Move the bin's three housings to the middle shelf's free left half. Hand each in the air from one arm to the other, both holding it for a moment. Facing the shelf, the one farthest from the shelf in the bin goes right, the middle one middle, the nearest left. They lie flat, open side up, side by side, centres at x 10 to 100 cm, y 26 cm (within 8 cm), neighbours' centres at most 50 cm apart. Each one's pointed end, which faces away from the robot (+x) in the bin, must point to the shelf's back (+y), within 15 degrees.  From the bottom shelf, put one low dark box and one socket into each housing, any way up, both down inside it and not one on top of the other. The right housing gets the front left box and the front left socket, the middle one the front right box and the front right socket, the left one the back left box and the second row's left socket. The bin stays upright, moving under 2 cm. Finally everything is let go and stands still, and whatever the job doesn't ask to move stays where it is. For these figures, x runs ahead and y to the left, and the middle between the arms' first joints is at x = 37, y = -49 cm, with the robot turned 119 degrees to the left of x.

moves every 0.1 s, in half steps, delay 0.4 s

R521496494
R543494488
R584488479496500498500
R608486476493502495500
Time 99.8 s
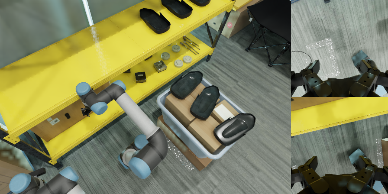C559 R415785392501600501589499545085 L369788275501600497591501542085

R634480483483506491500
R640478493476508486500
R647474500469512485500
R646474499471516486500
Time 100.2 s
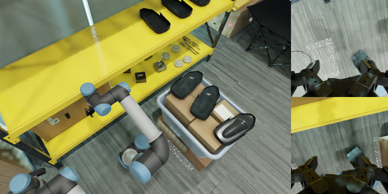C559 R427783389502600499590499545085 L369788275501600497591501542085

R646472496471522489500
R645470494469526490500
R643468493472532493500
R641468490473536495500
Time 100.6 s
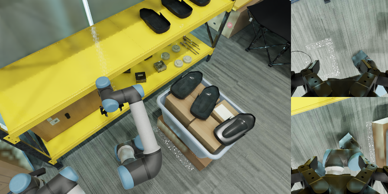C559 R453778388510598482592498538085 L369788275501600497591501542085

R641470487480540496500
R639470486483542497500
R641472484492546500460
R639474483496548498460
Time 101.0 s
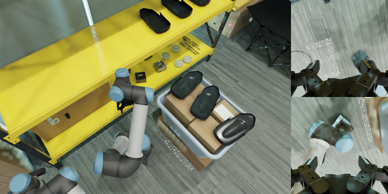C559 R476774388510593466597498523085 L369788275501600497591501542085

R642478483504548499462
R642478483507544496477
R644480482513540496491
R644482479516538496500
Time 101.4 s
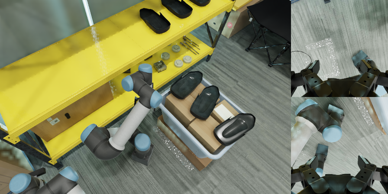C559 R505768385499590456600498492068 L369788275501600497591501542085

R644486479519536494500
R645486477520532492500
R645488477522528491500
R645488477522526491500
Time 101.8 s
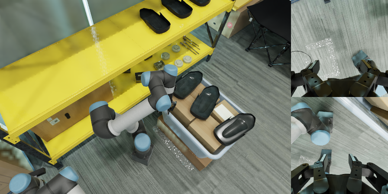C559 R531764382490593464594496466045 L369788275501600497591501542085

R644488476522524488500
R644488476522524488500
R645488475522522485500
R645488475520522487500
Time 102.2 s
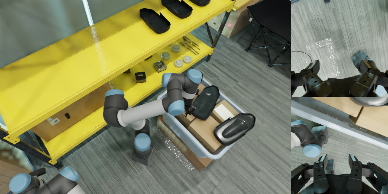C559 R554761378490597476587497450045 L369788275501600497591501542085

R645488475520520484500
R644488473520518487500
R644488473520518484500
R645488472519518485500
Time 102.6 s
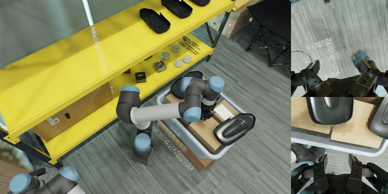C559 R583759373497600492577497436045 L369788275501600497591501542085

R644488473518518484500
R640488474518516484500
R620490476516512485500
R601494480513510488500
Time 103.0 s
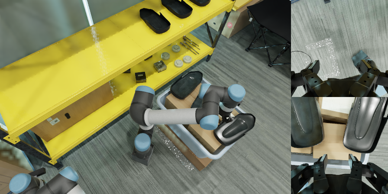C559 R609756368507600505569498428045 L369788275501600497591501542085

R573496484509508492500
R556498489507508493500
R527500494503504497500
R511502498
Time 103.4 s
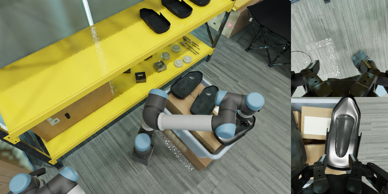C559 R630754364516598513563499423045 L369788275501600497591501542085

hold
R501504499
R501504499
hold
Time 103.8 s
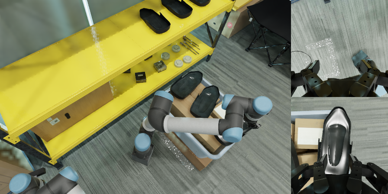C559 R638753363521597515560500420045 L369788275501600497591501542085

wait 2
R509522495500502503500
R516542488497504506500
R528576480494508508500
R534594474491508511500
R539608472491510514500
R541608470491510514500
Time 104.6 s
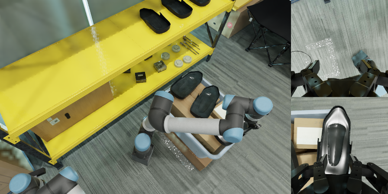C559 R639755362520597515560500420045 L369788275501600497591501542085

R532598476492510512500
R523586481494506508500
R513574491497502506500
R507570496
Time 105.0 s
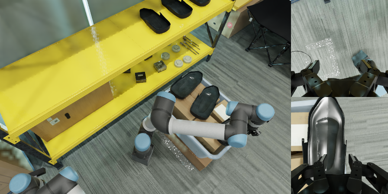C559 R645771357514599509555500417045 L369788275501600497591501542085

R501560501
R499550501
R499526501
R499510501
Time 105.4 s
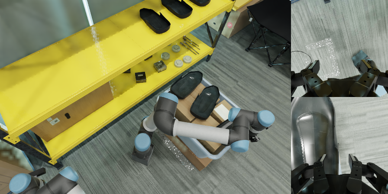C559 R650788354509599506552500415045 L369788275501600497591501542085

R499496501499500499460
R497496503499500499460
R497496503500500500460
R497496503500500500472
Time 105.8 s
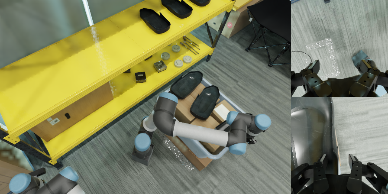C559 R650795354508599506552501415045 L369788275501600497591501542085

R499496501500500500485
R500500500499500499493
R500500500500500500493
R500500500500500500493
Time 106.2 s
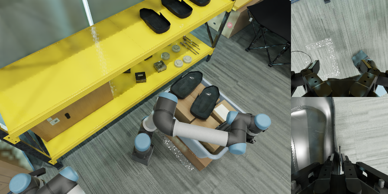C559 R650794354508599506552500415011 L369788275501600497591501542085

hold
hold
hold
hold
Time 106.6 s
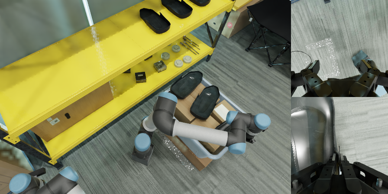C559 R650794354509599506552500415007 L369788275501600497591501542085

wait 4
R500478500
R500454500
R480418502
R463402504
R424400518499502501493
R400408530498502504493
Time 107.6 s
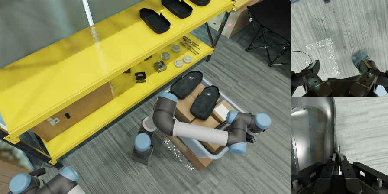C559 R650791354509599506552500415007 L369788275501600497591501542085

R374430546497502508493
R368446551497500508493
R362460557494500508493
R362462557494500505493
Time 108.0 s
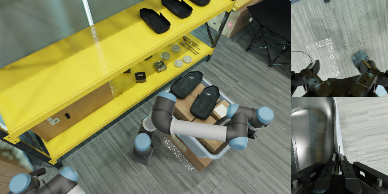C559 R639775357507600505551501414007 L369788275501600497591501542085

R362462557491500505493
R361462555491500505493
R359462554489500502493 L506490519514502501460
R358464553487500501493 L514478536528502501460
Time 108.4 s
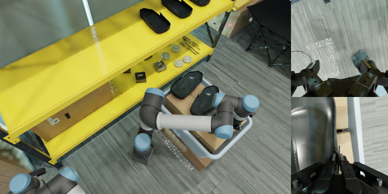C559 R615767366501600502551501414007 L369788275501600497591501542085

R358466550485498498493 L524462562547506503460
R358466547485498498493 L528452572555508504468
R358468544482496495493 L532444582559512505484
R357468543480496494493 L534438581559514505493
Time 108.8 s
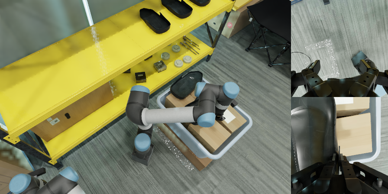C559 R593761375499600497551498414007 L370787277501600502591499541074

R357468540479494489493 L536432583556516508500
R356468535478492488493 L536428583555518509500
R354468531477488484493 L538424585549518512500
R355470528478484482493 L539422581548518513500
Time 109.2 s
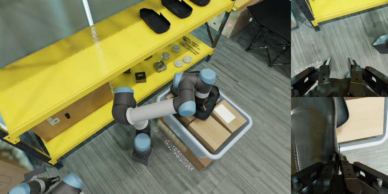C559 R565755384502599485553486416007 L376777292499592539594487532035

R355470523481480479493 L542418578543516514500
R355472517482474478493 L542418575539514516500
R361472509487470477493 L542416572533512515500
R368474505491466476493 L542416572533510515500
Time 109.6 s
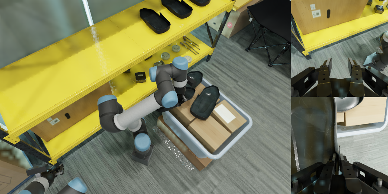C559 R543750390511596473556472422007 L381765305500577564597485519035

R377476499498464477493 L544416568532504514500
R383478497502462479493 L547412566532502514500
R386478491510460485493 L543420555529498511500
R386480488516458488493 L538428547528496510500
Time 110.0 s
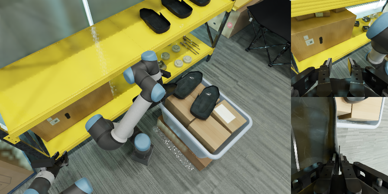C559 R514745393531589467563455437007 L389748321499558582599492506035

R383482483526458495493 L528444534522496507500
R379484481530458503493 L522458523517496503500
R375482474535456514493 L511480512507498502500
R371482470535454520493 L506490503
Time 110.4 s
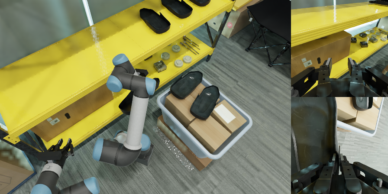C559 R493741392547586481572450452007 L397734331495541591600499506035

R368482461533454530493
R367484457528454534493 L501496499
R369484452521454538493 L501496499
R369484450517454536493 L501496499
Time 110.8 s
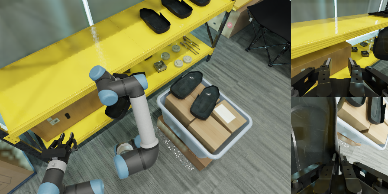C559 R471738388543589512586463465007 L400729335493535593600500508035

R386486453512460530493
R400490456510466523493
R430494469506476516493
R446496477504482510493
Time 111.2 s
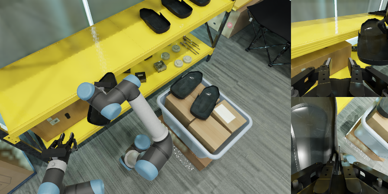C559 R447735380516592535598487488007 L400729334493535593600500508035

R475498491501490504493
R487498495
hold
hold
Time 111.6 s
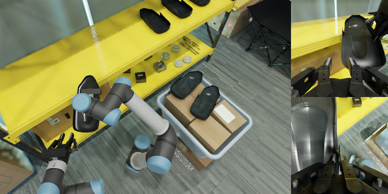C559 R432734374498591540600499505007 L400729334493535594600500508035

hold
hold
L495506518503502500500
L492514535504504499500
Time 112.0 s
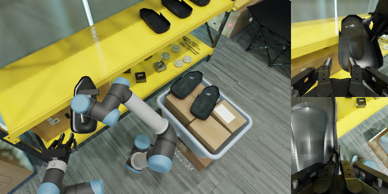C559 R431734373497591541600500508007 L400729334493535594600500508035

L486524559506506497500
L486530567506508497500
L488532566503506497500
L491530555
L494526549
L495524548
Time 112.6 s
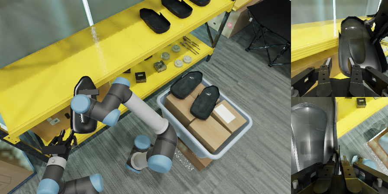C559 R431734373497591541600500508007 L398731343496530595600499504035

L498522545
L498520540
L499514525
L498508513
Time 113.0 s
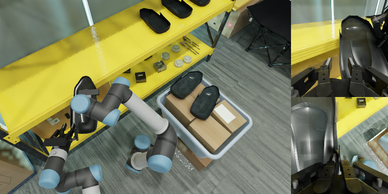C559 R431734373497591541600500508007 L397734351498530595600498503035

L500504503500500500465
L500504503500500500465
L500504503500500500468
L497506503499500501484
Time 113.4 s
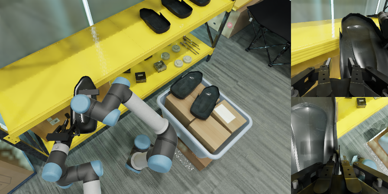C559 R431734373497591541600500508007 L397736356498530595600498503035

L499506501499500501495
L499504501500500500495
L499504501499500499495
L499504501
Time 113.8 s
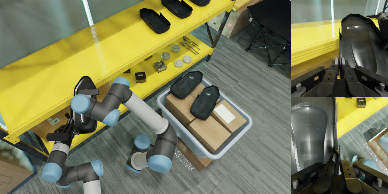C559 R431734373497591541600500508007 L397736356498530595600498503005

L499504501
hold
hold
hold
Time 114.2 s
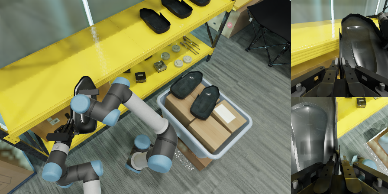C559 R431734373497591541600500508007 L397736357498530595600498503005

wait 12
R500500500500500500529
R500500500500500500529
R500500500500500500528
R501502499500500500517
R501502499500500500506
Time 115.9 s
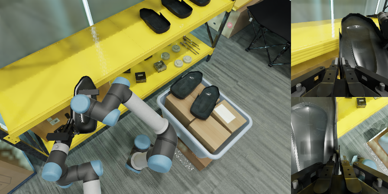C559 R431734373497591541600500508007 L397736357498530595600498503005

hold
hold
hold
hold
